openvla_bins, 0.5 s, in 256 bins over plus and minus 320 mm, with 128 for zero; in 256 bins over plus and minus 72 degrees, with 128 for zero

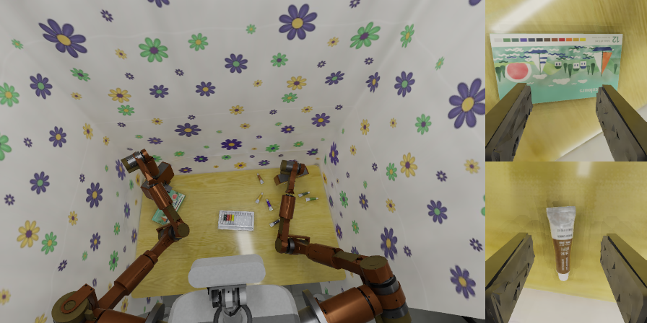R 234 99 1305, -7 24 97, -94 31 -14, 33. L -374 158 1156, 3 66 75, -40 70 -59, 31. Camera 1255, -1 -45 -89

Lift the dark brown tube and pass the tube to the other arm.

128 129 139 129 127 127 95 128 128 128 128 128 128 95
